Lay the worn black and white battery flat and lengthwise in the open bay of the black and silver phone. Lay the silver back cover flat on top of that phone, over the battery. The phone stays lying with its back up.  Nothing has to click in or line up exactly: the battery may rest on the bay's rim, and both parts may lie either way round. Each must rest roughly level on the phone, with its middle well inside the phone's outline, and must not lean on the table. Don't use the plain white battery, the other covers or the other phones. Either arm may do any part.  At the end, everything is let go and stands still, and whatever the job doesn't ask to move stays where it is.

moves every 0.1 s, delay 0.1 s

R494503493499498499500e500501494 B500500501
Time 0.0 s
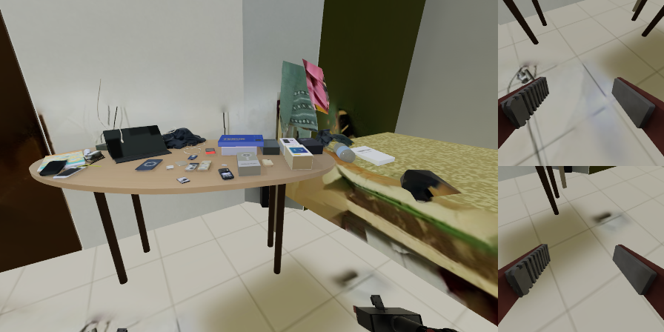C521 R602681378501568573600501497070e604642250 L405696365501568573600501497070e397644239 E500521

R479513472497494498500e501504479 L500502499
R460524446494490497500e501506460 L500502499
R443529422492485497500e501505445
R432527406491482498500e501500437
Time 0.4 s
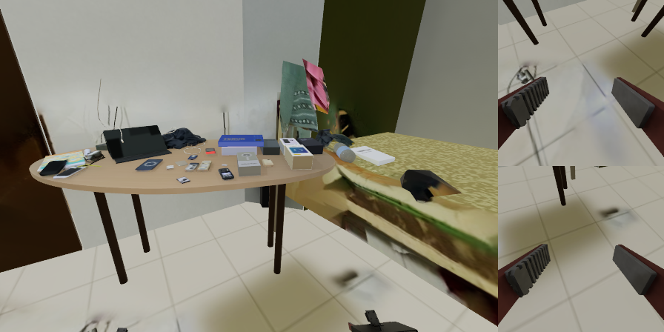C521 R586688359494572569599496512070e604643238 L405696365501568573600501497070e397644239 E500521

R429521398490482500500e501495436
R434511401490483501500e502491442
R447504418492487502500e502490453
R468501448495492502500e501492470
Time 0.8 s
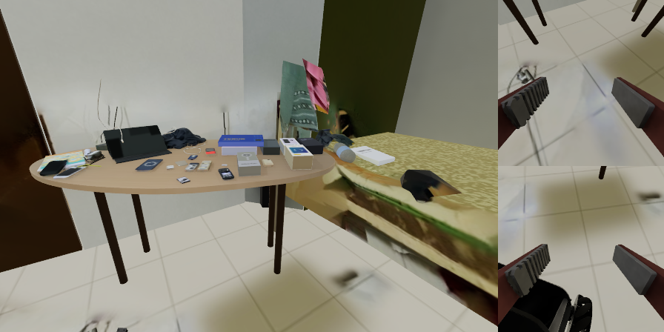C521 R558693320478580556593500536070e604642217 L405696365501568573600501497070e397644239 E500521

R488501478498497501500e501496487
R498501494
hold
hold
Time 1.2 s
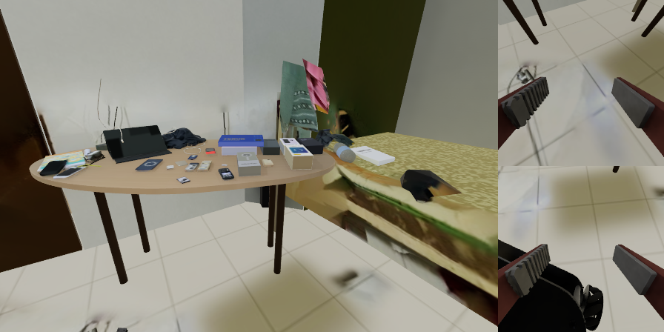C521 R555693315476581554592501538070e604640211 L405696365501568573600501497070e397644239 E500521

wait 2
L499499501e499500500
L497496503501501501500e495499501
L493493506503502503500e489498501
L489489509504504504500e484497502
L487484511505505505500e479496503
L485480514507505506500e474494504
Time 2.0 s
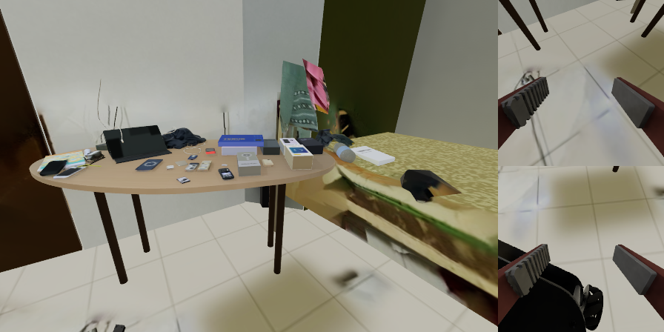C521 R555693315476581554592502538070e604640211 L401692368502565576599507492070e390643240 E500521

L483477516508507507500e469492504
L483473516508509509500e465489506
L483470517509510509500e462486507
L484467517509511510500e459482508
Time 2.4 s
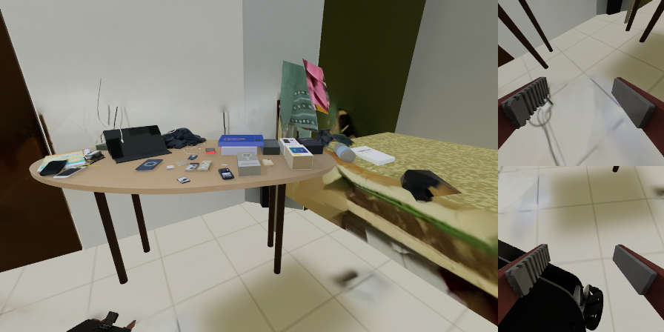C521 R555693315476581554592502538070e604640211 L395681375505555584596520482070e376638243 E500521

L485464516509512511500e457478509
L488462515509513511500e456474509
L490461512509515512500e455469510
L492461509508516512500e454463511
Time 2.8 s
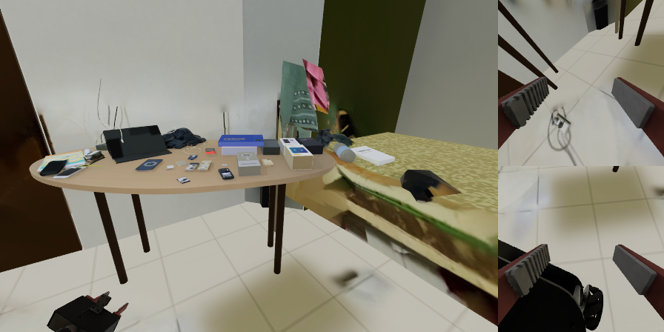C521 R555693315476581554592502538070e604640211 L390667381512546588588536470070e361630246 E500521

L495462506507517513500e455457512
L498462503506518513500e458452512
L499464499505518513500e461447512
L500466495504518513500e465442512
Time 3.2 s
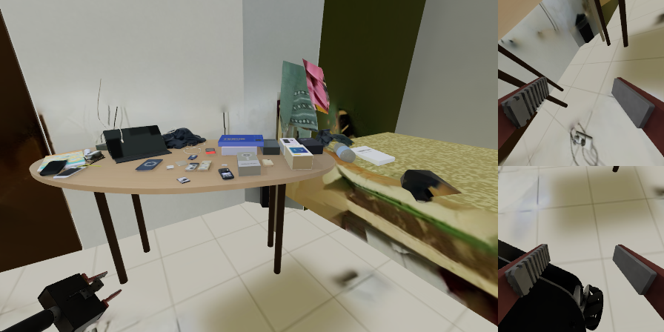C521 R555693315476581554592502538070e604640211 L389649383529540587568556452070e341608252 E500521

L501469490503519514500e469437511
L501472486501519515500e475433511
L500475482499519516500e481430511
L498477479497519515500e487426510
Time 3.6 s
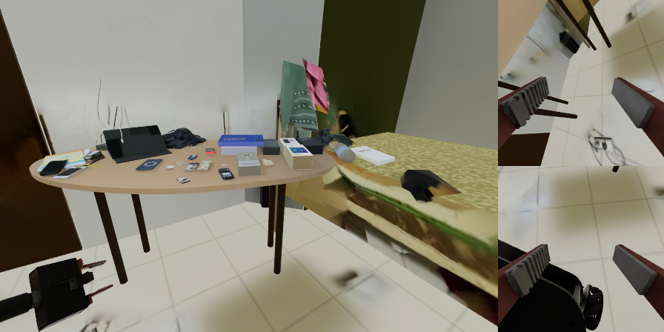C521 R555693315476581554592502538070e604640211 L390637377544546578539569438070e330581256 E500521

L497479475495517513500e494424509
L494479472494516514500e501424506
L492481469493515514500e508425505
L489483466492514514500e516426504
